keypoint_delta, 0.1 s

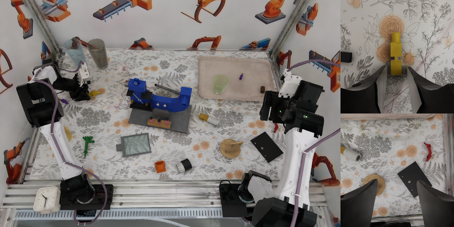R 377 721 415, 5 71 70, 100 0 -8, 63. L -374 935 626, 64 71 29, 41 0 -91, 32. Camera 954, 2 87 49, 100 -2 0

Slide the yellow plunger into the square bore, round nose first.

R500500500504500500496500500 L499502501498500504502500496
